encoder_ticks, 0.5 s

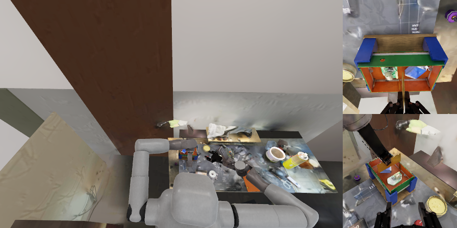R joints 41 89 -70 -118 63 3 14, 409 -199 160, 56 66 -50, 77 -64 1, 49. L joints -102 4 115 -83 12 -10 -61, 473 -48 128, 36 -2 -93, 5 100 0, 3. Camera -63 66 1197, 65 3 -76, 4 -100 -1
2514,3058,1248,703,2763,2077,2208,49,888,2095,3358,1109,2188,1929,1350,3

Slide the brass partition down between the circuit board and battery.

2514,3058,1248,703,2763,2077,2208,50,888,2096,3372,1066,2224,1986,1359,0
